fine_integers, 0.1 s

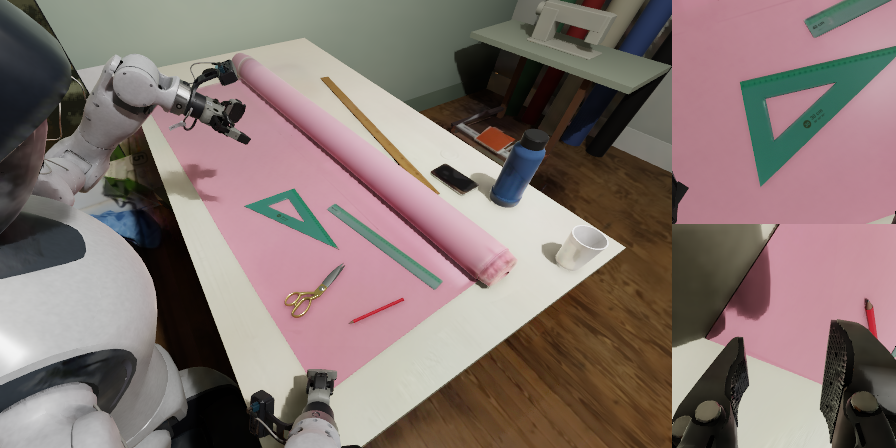R 310 -225 42, 42 57 -71, 44 55 71, 38. L 453 320 304, 76 -25 -60, -31 -95 1, 114. Camera 216 -409 748, 39 55 -74, 82 -58 0
31021,-22530,4166,8824,25622,10671,3817,45283,31994,30382,26509,-4111,13301,11365

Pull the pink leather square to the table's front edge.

31227,-23265,3862,8697,25456,11181,2943,44632,29884,29748,26441,-4936,13201,10133
